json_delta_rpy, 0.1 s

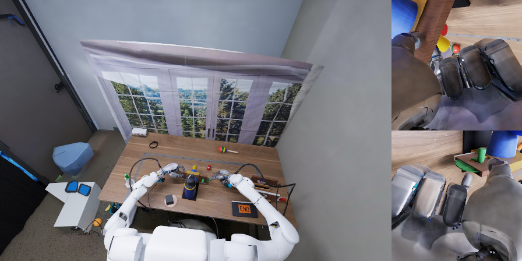R 495 -155 167, -15 77 -62, -65 39 65, 32, tips -47 -147 227, -42 -188 226, -17 -148 123, 4 -150 118, 19 -160 112. L 549 52 120, -10 -76 -64, 99 -13 0, 9, tips -63 150 220, -64 169 221, -34 144 124, -13 145 122, 3 152 113. Camera -98 -29 1280, 69 1 -72, 5 -100 4

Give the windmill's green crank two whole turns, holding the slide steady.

{"right": {"position": {"x": 5.3, "y": 3.8, "z": 1.5}, "rotation": {"roll": -3.9, "pitch": -2.1, "yaw": 2.9}, "grip": 0.37}, "left": {"grip": 0.00}}
